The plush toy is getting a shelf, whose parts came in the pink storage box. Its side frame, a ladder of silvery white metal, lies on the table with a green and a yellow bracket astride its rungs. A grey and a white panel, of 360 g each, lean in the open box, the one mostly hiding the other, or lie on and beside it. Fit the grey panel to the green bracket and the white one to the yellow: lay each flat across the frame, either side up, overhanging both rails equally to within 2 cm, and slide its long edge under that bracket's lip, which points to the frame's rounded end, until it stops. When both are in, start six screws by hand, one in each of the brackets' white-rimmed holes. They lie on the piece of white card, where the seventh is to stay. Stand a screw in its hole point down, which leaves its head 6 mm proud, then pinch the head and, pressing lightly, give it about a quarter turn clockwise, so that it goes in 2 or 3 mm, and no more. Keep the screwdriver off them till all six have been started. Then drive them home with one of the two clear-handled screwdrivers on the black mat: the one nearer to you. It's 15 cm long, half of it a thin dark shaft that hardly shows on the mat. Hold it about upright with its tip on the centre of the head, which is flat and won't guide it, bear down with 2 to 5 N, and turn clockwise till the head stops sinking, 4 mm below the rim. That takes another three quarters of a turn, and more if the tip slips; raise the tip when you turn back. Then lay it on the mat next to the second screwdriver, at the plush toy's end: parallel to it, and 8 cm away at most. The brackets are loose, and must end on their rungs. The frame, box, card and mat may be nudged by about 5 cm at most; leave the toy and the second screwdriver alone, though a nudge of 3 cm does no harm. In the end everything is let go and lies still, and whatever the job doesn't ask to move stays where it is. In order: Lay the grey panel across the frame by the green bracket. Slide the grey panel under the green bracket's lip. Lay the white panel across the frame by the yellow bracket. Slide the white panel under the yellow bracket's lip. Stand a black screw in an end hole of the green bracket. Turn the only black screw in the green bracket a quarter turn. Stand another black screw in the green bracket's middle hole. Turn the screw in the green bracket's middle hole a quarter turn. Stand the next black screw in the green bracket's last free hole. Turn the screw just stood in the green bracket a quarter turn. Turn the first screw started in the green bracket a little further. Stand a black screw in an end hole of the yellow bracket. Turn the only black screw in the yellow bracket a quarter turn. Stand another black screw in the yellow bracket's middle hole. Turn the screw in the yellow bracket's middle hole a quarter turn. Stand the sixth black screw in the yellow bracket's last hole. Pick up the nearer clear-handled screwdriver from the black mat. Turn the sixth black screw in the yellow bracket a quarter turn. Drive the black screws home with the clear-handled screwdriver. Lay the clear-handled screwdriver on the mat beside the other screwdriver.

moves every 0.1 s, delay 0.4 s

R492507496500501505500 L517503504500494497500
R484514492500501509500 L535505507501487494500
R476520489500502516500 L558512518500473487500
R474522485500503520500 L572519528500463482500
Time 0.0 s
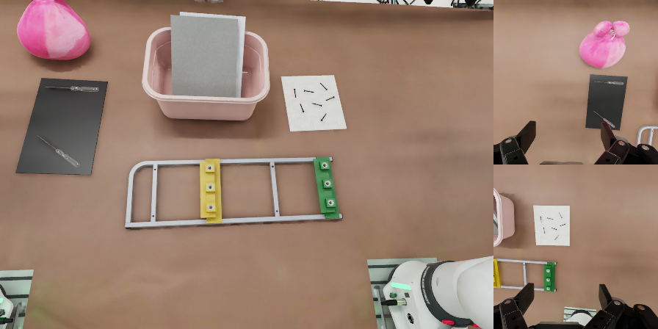C568 R609611377498599488599504511085e628547268 L354613389497600493600504504084e366555275

R477519482500503522500 L577525537496452478491
R480516481501502522500 L576530542493446474491
R482512481502502520500 L572531542487443472482
R482510482502502519500 L569531540482443471490
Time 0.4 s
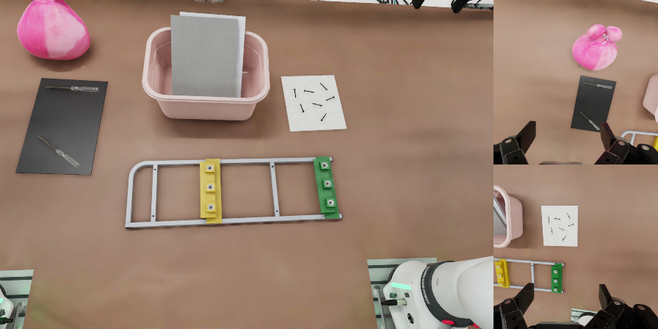C568 R604616377489599487599512509085e628546267 L365615391506600493598496521084e366555277

R482509483502502516500 L566530534476444470482
R483508484502502515500 L566530531472446469491
R484507485502501512500 L566530526467449468482
R485506486502501510500 L566531523464452468490
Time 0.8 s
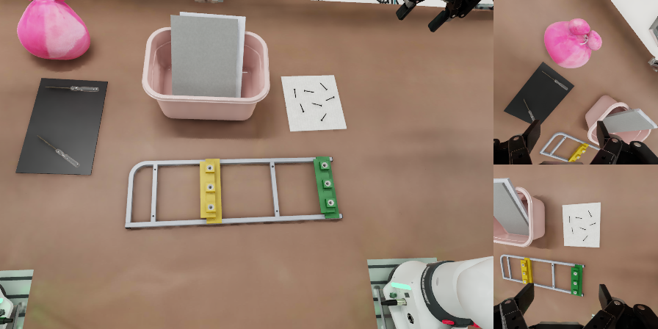C568 R597622374469594486595532506085e629546264 L388624402536593497568476569070e367559283

R490502489502501507500 L567534519459456467480
R493498492502500505500 L569537516456459467489
R495494494502500504500 L570541512454465467488
R496493495502500504500 L571544509453469468500
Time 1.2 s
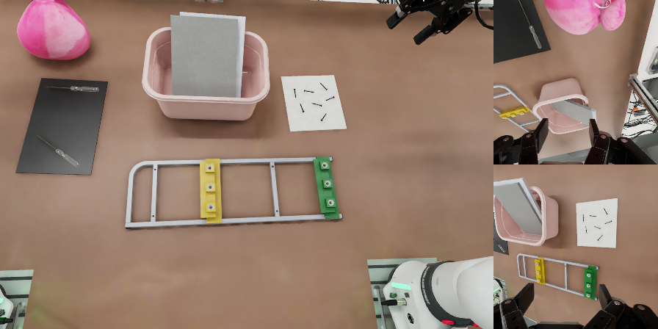C568 R592627371457589487590544504085e630545262 L408634411566575500513489599051e368565291

R496493496502500503500 L568546507456476471500
R497493495502500503500 L565547506460481474500
R498494496502500503500 L556544509472487482500
R499496496 L549540513482492489500
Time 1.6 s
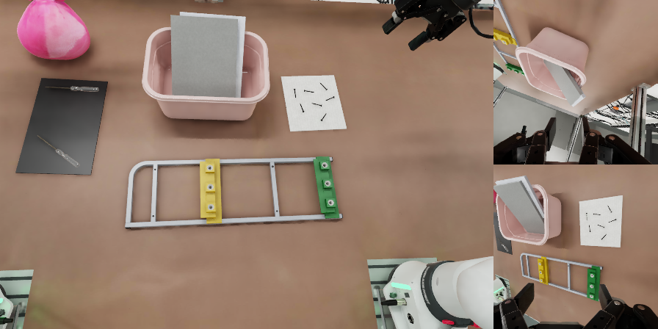C568 R591629370455588487589546504085e631545261 L433648414589545504475543587034e370573300

R500498498 L538530519491495494500
L530521523496497497500
L524511522499499497500
R498502502 L522505519499500495500
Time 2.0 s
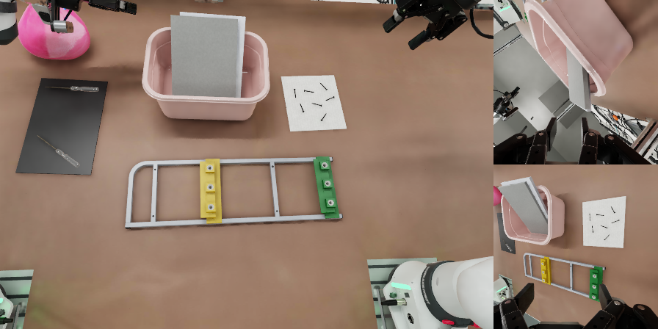C568 R590627369452587488587548504085e631545259 L451665413596527505476574563034e372583308

R499501502 L519501516499501495500
R499501502 L518499513499501495500
R500501502 L513497510500501496500
R500501502 L509496508500500497500
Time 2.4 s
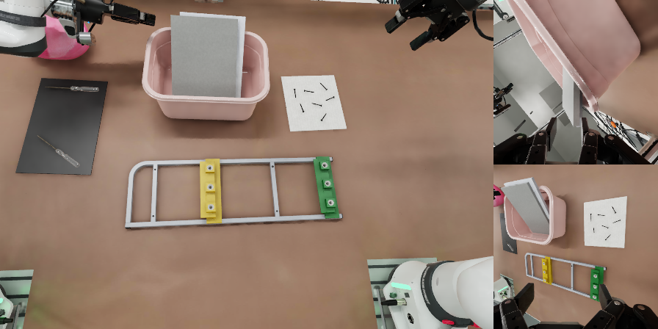C568 R591626368452587489587549505085e631545258 L459672416597524505478576561034e375591312

R500501502 L506494506
R500501502 L505494505
R500501502 L505493505
R500501502 L505494505
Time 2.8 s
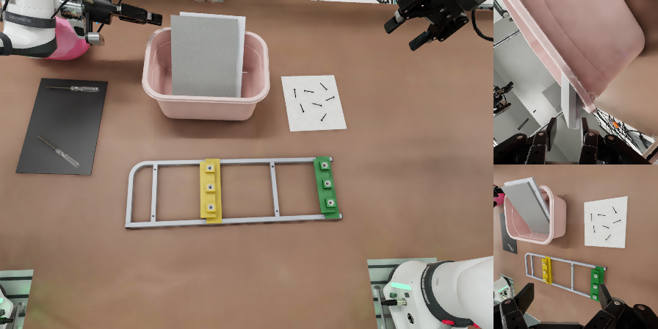C568 R590627368452587489587549505085e631545258 L462673418597522504480577561034e376596314

R500501502 L505495504
L504497503
L502500502
hold
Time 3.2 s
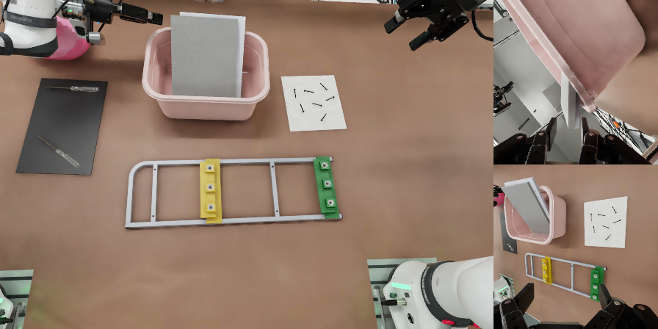C568 R590627368452587489587549505085e631545258 L462673419598522504480577561034e376596314

R500498502
R500498501
R500498501
hold
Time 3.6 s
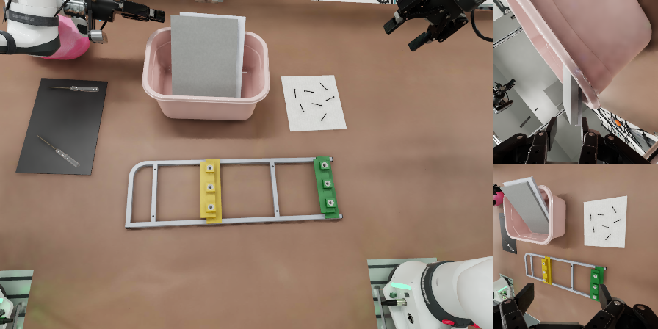C568 R590627368452587488587549504085e631545258 L463672419598520504481577561034e376597315

hold
hold
hold
hold
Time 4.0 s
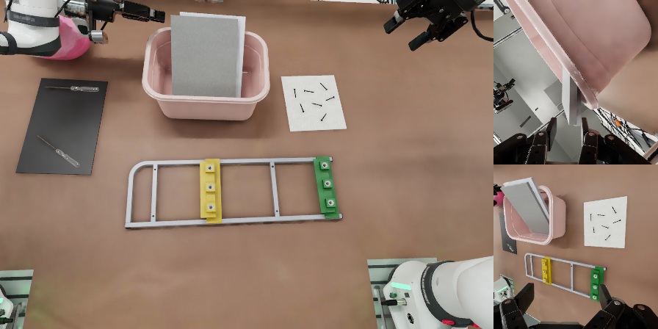C568 R590627368452587489587549505085e631545258 L464672420598520504481577561034e377597315

hold
L504501498499501499500
L509502497499502498500
L514504498499502497500
L518505500500502497500
L520506502
L521505503
L520504504500501497500
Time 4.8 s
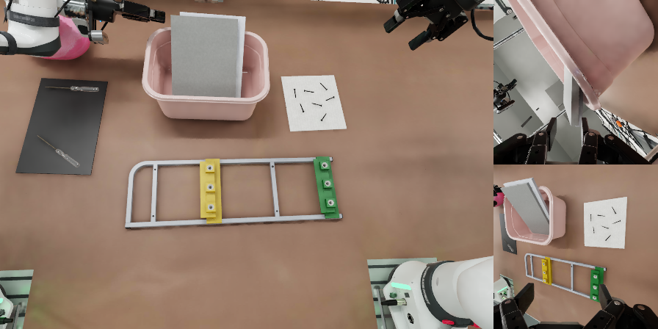C568 R590627369452587489587549505085e631545258 L464672419598519503483578560034e377598315

L518503504
L514503504
L511502504
L508501504
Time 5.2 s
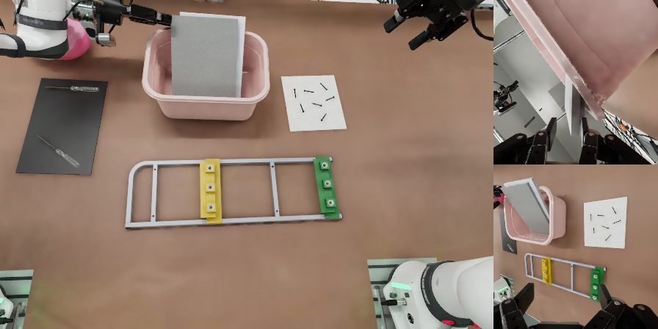C568 R590627369452587489587549505085e631545258 L469673418598517501486578560034e378601316

L506500504
L504500504
L504501503
L504501503
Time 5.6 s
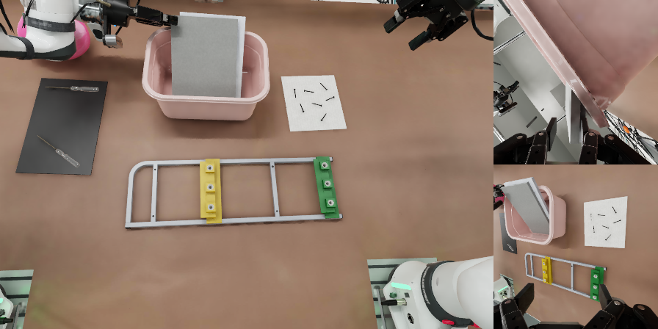C568 R590627368452587488587549505085e631545258 L472674418599516500487579560034e380603317

L503501503
L502501503
L500501503
hold
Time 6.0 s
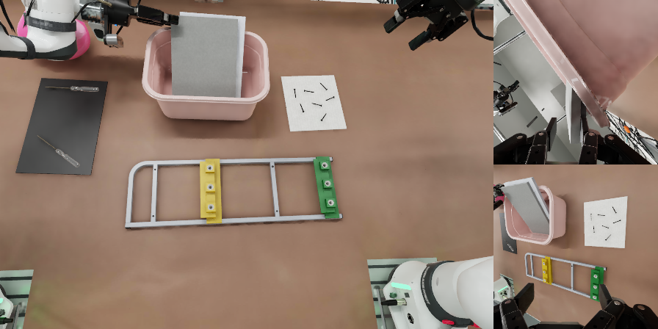C568 R590627368452587488587549505085e631545258 L473673418599516500488579561034e380604317

hold
hold
hold
hold
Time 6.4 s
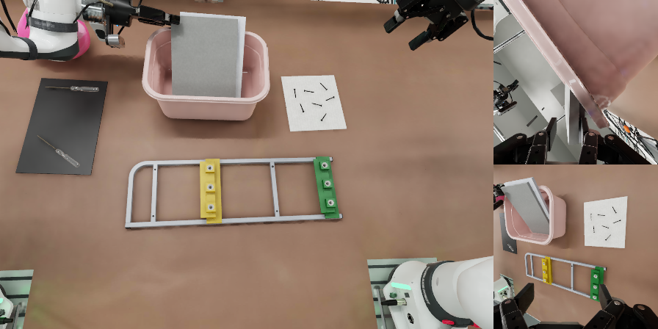C568 R590627368452587488587549505085e631545258 L473674419599516501487579560034e380604317

L500499499500501499466
L500500499500501499466
L500500499500501500467
L501500498500501500482
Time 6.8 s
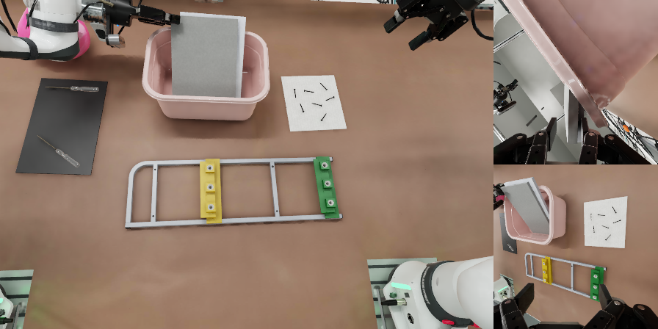C568 R590627368452587488587549505085e631545258 L473674419599516501487579560034e380604317

L500500499501501500485
L500500499501501500485
L500500499501501500485
hold
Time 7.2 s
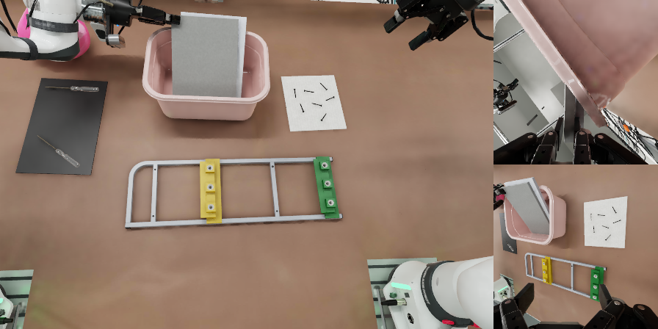C568 R590627368452587488587549505085e631545258 L473674419599515501488579560015e380605317

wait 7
L504493496502502502490
L508486493504503503490
L519474491506506506490
L528464489507509509490
L533447490507507513490
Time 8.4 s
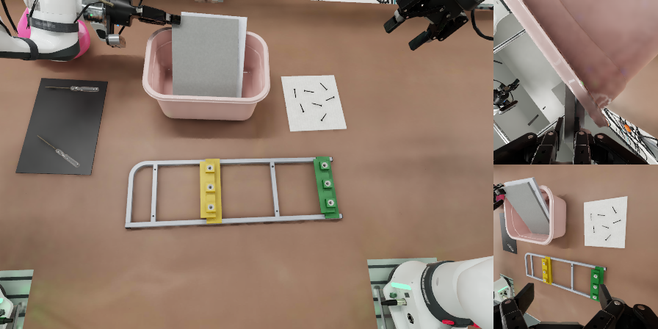C568 R590627368452587488587549505085e631545258 L474674419599514500488579561015e380605317

L534434493505504516490
L529423498503501516490
L524414501501499514490
L520410501500498512490
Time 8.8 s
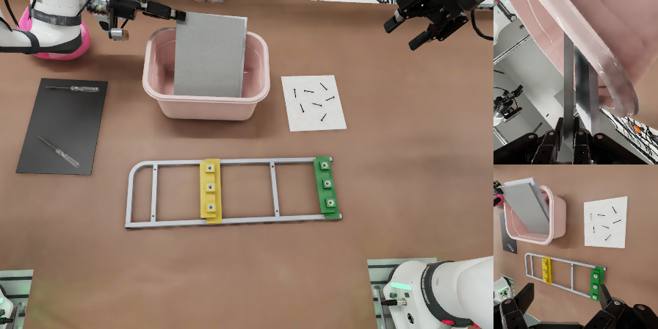C568 R590627368452587488587549505085e631545258 L479667418598518495490574567013e382603316

L519412501500497510490
L520415496499497508490
L522417490498497506490
L524426475497497504490
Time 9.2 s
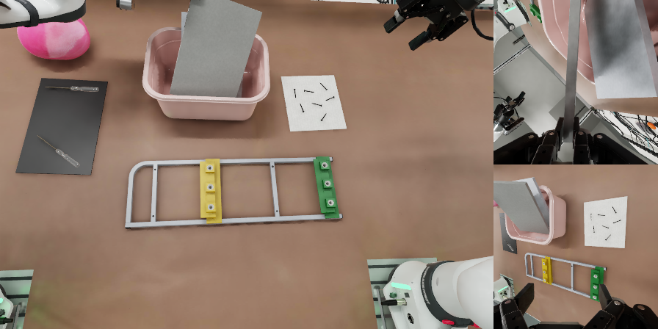C568 R590627368452587488587549505085e631545258 L490643417594533491483567572013e389595311

L526433462496496502490
L524455447494493501490
L521474437492490501490
L518496425491487501490
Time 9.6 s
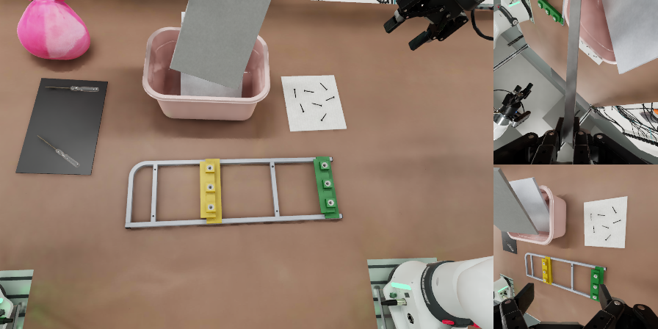C568 R590627368452587488587549505085e631545258 L496622416592539493478564573013e392589307

L515509416490486499490
L511521411490486499490
L506529410491486499490
L502535413492487500490
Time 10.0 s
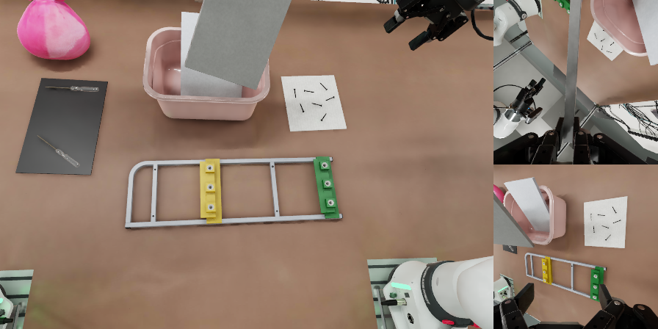C568 R590627368452587488587549505085e631545258 L507609404592540495476565572013e395578298

L500537416493487500490
L500539420494488500490
L500540424495488500490
L501541427495489500490
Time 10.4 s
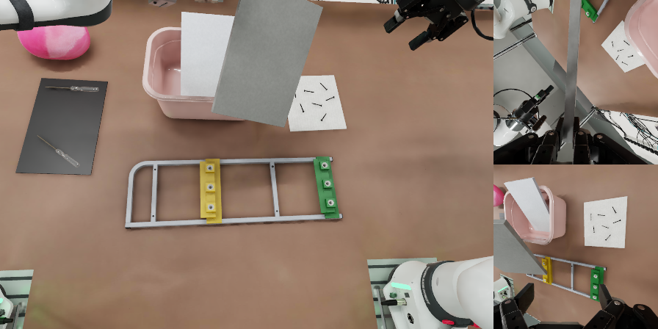C568 R590627368452587488587549505085e631545258 L517615381592538501470571564013e394564283

L501542430495489500490
L501543435495490500490
L500543440496491500490
L498540450496492501490
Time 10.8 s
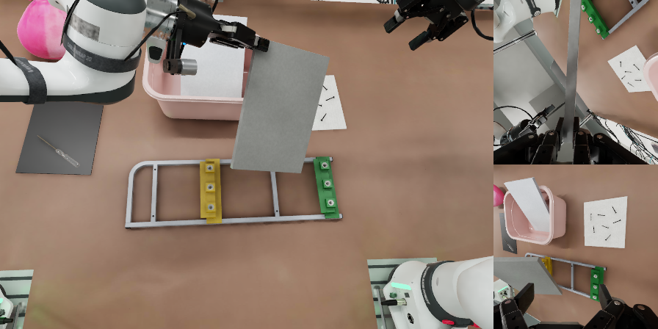C568 R590627368452587488587549505085e631545258 L525631355592538508465575556013e395558273

L497538459497492501490
L496533471497493501490
L496530480498494500490
L494519490498495500490
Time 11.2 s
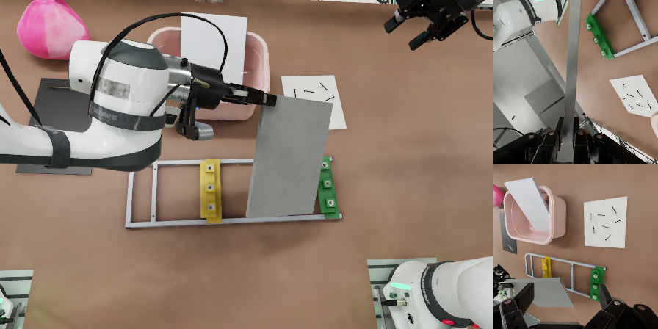C568 R590627368452587488587549505085e631545258 L530645335592537512462577551013e398558269

L492509498498495500490
L491501502498496500490
L491496503499496499490
L491495503499496499490
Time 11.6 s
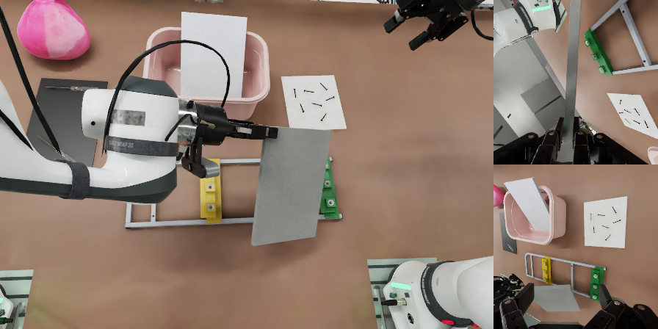C568 R590627368452587488587549505085e631545258 L531654327591538514460577549013e400559269

L491495503499496499490
L491495502499496499490
L493495499
L494495496
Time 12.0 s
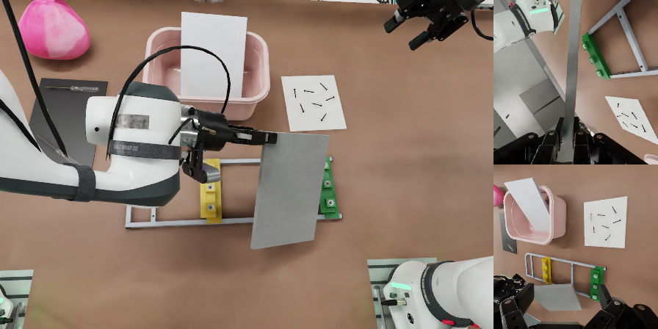C568 R590627368452587488587549505085e631545258 L531657326591539514460578548013e401559269

L495495495
L496497496
L497498498
hold
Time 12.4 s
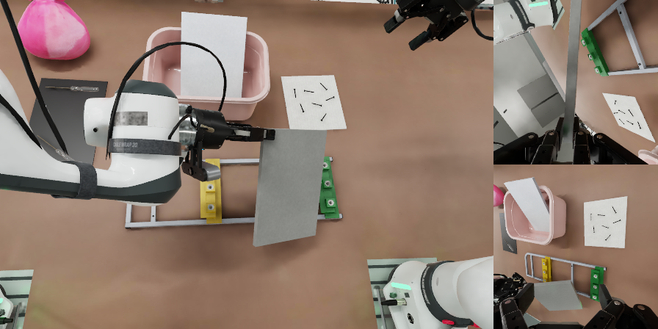C568 R590627368452587488587549505085e631545258 L530657327591538517459579546013e400559269

hold
L502501501
L502501501
L502501501
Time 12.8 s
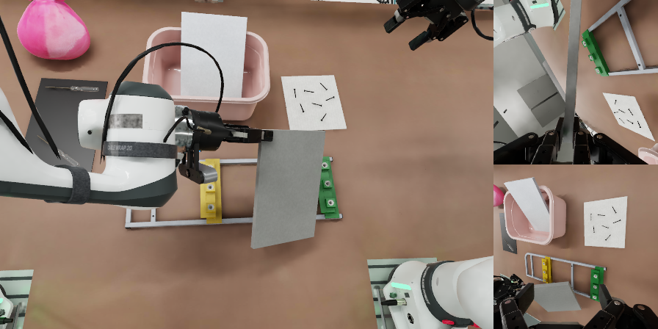C568 R590627368452587488587549505085e631545258 L529655326591538517458578546013e400558267

L502502501
L502502501
L502502501
L502502501
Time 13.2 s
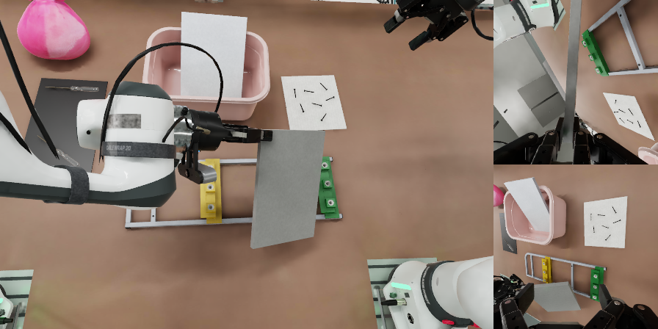C568 R590627368452587488587549504085e631545258 L529655326591538517459578547013e400558267

L502502501
L501515504500498498490
L500529508500495495490
L498540512499497495490
L497548514497500496490
L497549517494502496490
L497546519493503495490
L497544520492504494490
L498542520490505494490
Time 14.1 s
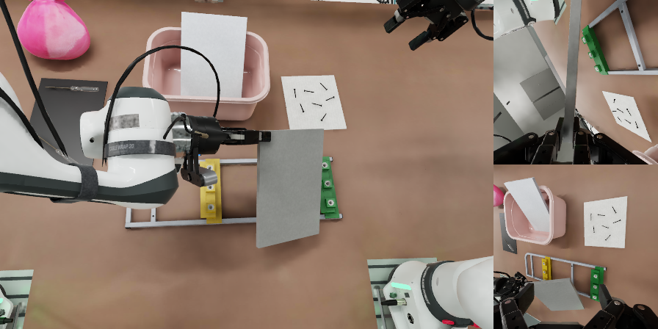C568 R590627368452587488587549504085e631545258 L528663329592533520461582542013e401561271

L501539518489505494490
L502537516489505495490
L503534513490504496490
L503532511491504497490
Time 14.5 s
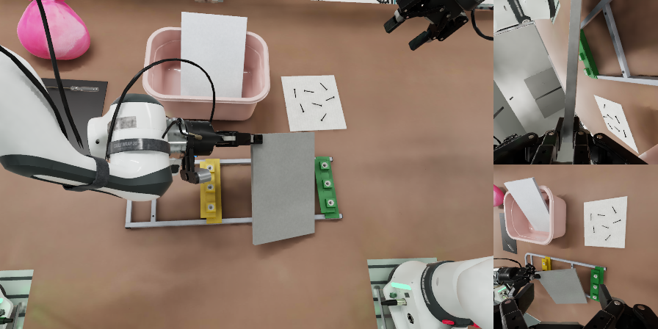C568 R590627368452587488587549504085e631545258 L526676334594528517467587537013e405567280

L503527507492504499514
L502523505493504500506
L501523504494503501516
L500523504494503502508
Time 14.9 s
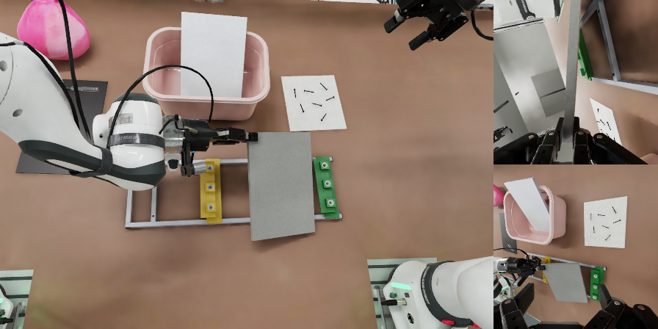C568 R590627368452587488587549504085e631545258 L525683338596524513473592529013e406573287

L501525503494503503519
L502526504493503503514
L504528504493503505522
L505529505492502507512
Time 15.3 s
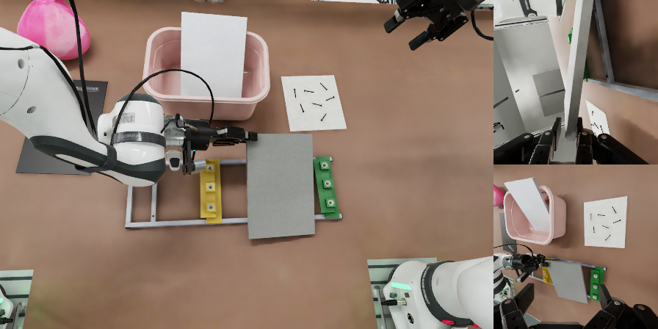C568 R590627368452587488587549504085e631545258 L525688341597523511475594523024e407578291

L506530505492502509518
L507529504492502510508
L508529502493502511509
L508529500493502512500
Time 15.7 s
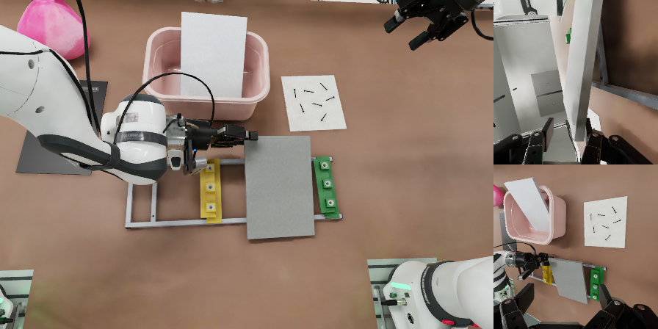C568 R590627368452587488587549504085e631545258 L526693342596525510474595516052e408581293

L505528500495501515500
L502527500496501517500
L499523499498500519500
L497520498499499521500
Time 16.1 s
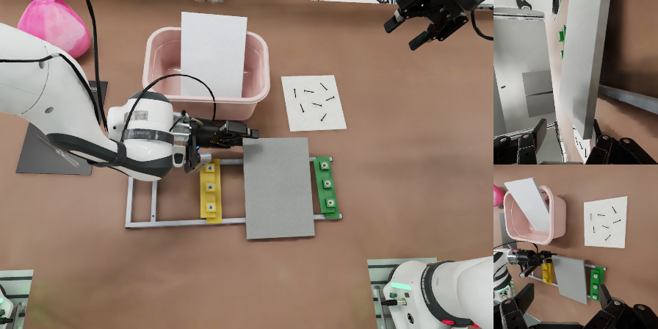C568 R590627368452587488587549504085e631545258 L526697344595531509468594509061e410584294

L495517498500499522500
L494514498500499523500
L494511499500499522500
L494509501501498520500
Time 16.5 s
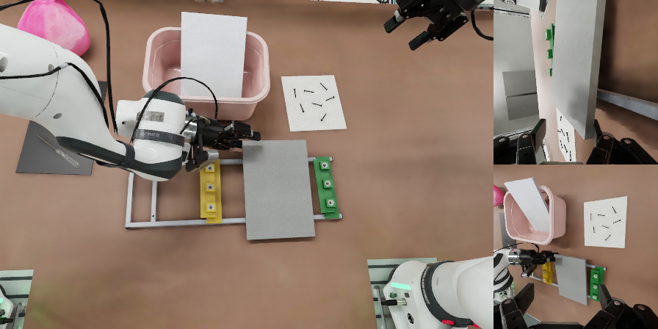C568 R590627368452587488587549504085e631545258 L527702345589545508455589504061e413585293

L493506502502498517500
L493505503502499514500
L491504503502500510500
L489503503502500506500
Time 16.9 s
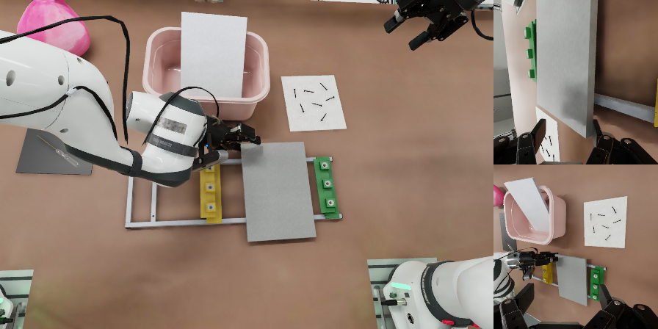C568 R590627368452587488587549504085e631545258 L525706344576564509436576501061e417585289

L489503503503500504500
L489503502503500504500
L490503502503500504500
L490503501502501504500
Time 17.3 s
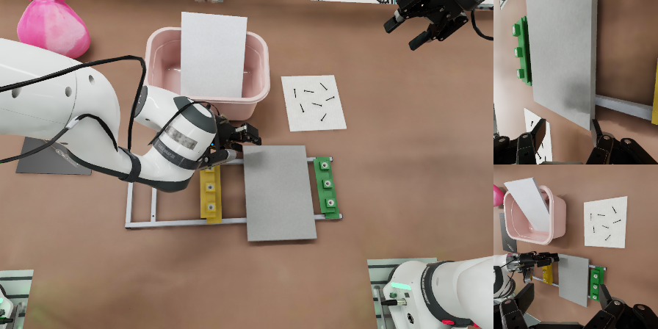C568 R590627368452587488587549504085e631545258 L525706344571570509429571500061e418585287

L491503501502501504500
L491503501502501504500
L492502500502501503500
L494502498
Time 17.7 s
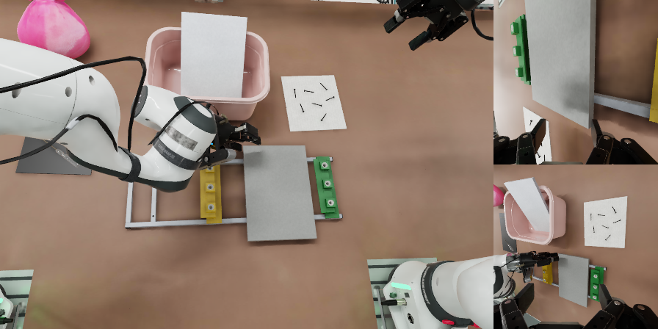C568 R590627368452587488587549504085e631545258 L525706344570571510429570500061e418585287

L496501497
L497499498
L498499500
L499499501
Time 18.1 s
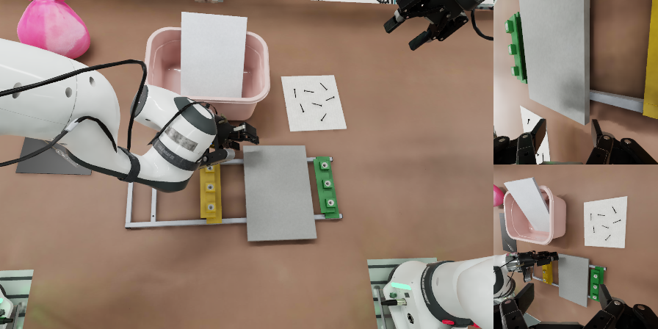C568 R590627368452587488587549504085e631545258 L523707345568572511427569501061e418585287

hold
hold
hold
hold
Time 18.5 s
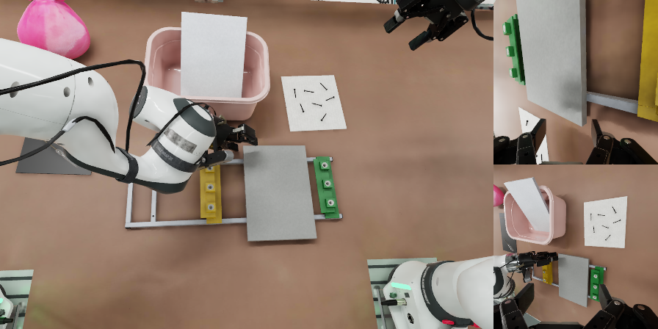C568 R590627368452587488587549504085e631545258 L522707344568573511427568502061e418584287

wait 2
L497494499
L493488499
L485472497
L479459495
L472440497501502497500
L466426498502504495500
R488510493 L461419506504507492500
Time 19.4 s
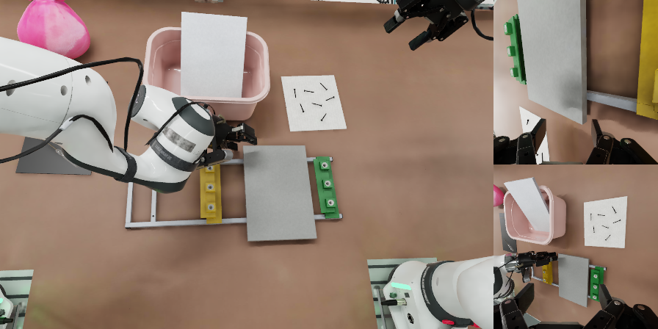C568 R590627368452587488587549504085e631545258 L521705344568573511427568503061e416581286

R476521485501499499500 L458418513505509490500
R457537482505494495500 L456423523507510489492
R442550481509488492500 L455429531509512488492
R432557479513481488500 L455439542512512487487
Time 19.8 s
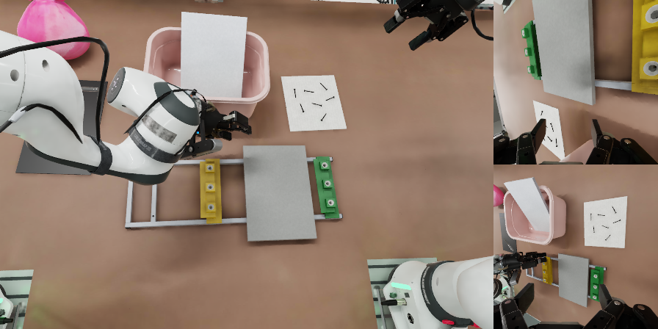C568 R590627368452587488587549505085e631545258 L514686346571569512430571508061e407570282

R430559479515475486500 L456446550513512486495
R433560478516470486500 L456458559514512486490
R435561478515467487500 L457466565515511485495
R439563475513463489500 L459478572515510485490
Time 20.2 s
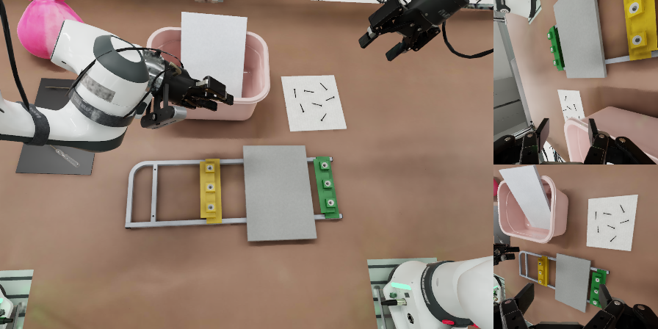C568 R575638364460591489589542516085e628545258 L501663355580559509441578521053e393560276

R441564472512460490500 L461486578516509485495
R445564466510458492500 L465502583515508486493
R447563461509457494500 L467514587515508486500
R451561454507457495500 L471528588513507487500
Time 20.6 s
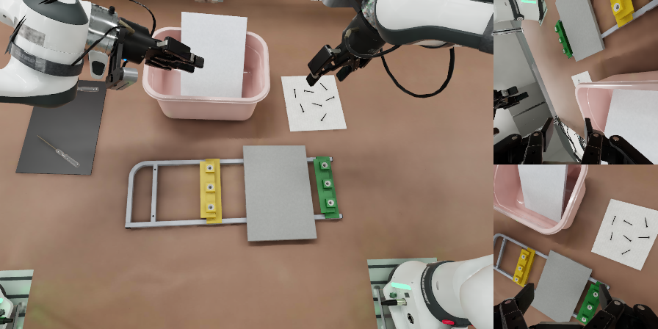C568 R556652357475597494586525545085e623546260 L487653369588547507454581536043e386558277

R454560450507457496500 L473537589512506488500
R458559445505459496500 L480543582509504492500
R461559441505460496500 L487545575507503494500
R467559441503464495500 L498542563505502497500
